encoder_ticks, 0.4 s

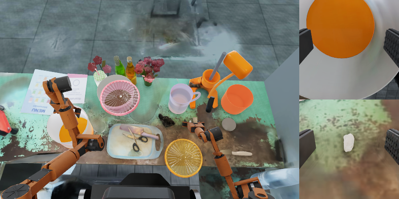R joints 117 -70 -114 -91 15 76 24, 523 -301 21, 57 0 -82, 0 -100 0, 73. L joints -130 -107 84 -105 30 141 18, 456 407 241, -1 2 -100, 0 -100 -2, 72. Camera 57 -14 1291, 44 -1 -90, 2 -100 2
3378,1257,751,1009,2223,2912,2318,73,568,828,3004,855,2390,3657,2254,72

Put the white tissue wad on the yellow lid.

3379,1251,747,1015,2211,2902,2325,57,568,828,3004,855,2390,3657,2254,72
